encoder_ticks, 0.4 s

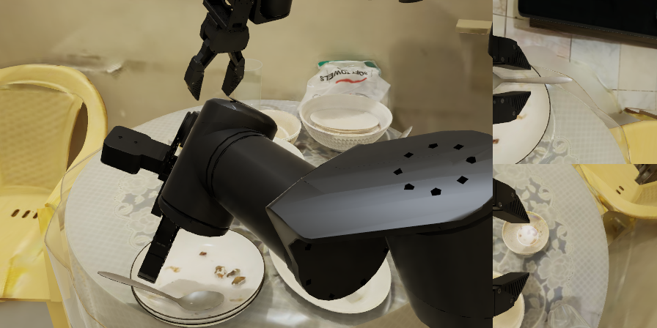R joints -66 -18 61 -63 -130 19 -78, 617 -93 130, 29 -3 -96, -49 -86 -12, 70. L joints -16 76 -28 -115 124 32 61, 443 364 93, 38 11 -92, 28 -96 0, 31. Camera 55 805 630, 40 -74 -54, -89 -46 -1
1302,1843,2742,1334,574,2261,1157,70,1869,2914,1735,739,3457,2412,2746,31

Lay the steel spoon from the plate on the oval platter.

1302,1843,2742,1337,574,2262,1158,70,1886,2893,1715,756,3411,2397,2720,20
